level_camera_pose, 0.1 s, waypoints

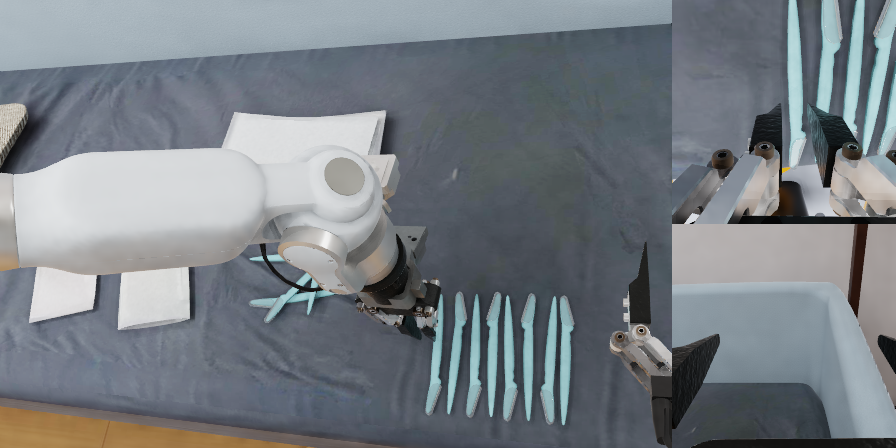R 111 485 208, 14 -3 99, 99 3 -14, 97. L -151 816 283, 8 99 -11, 97 -11 -21, 17. Camera 858, -27 84 46, 95 30 0
R528621302514497599599503486097 L462704321508599489597489479017

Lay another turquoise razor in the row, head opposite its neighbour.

L456698326507599491591490459017
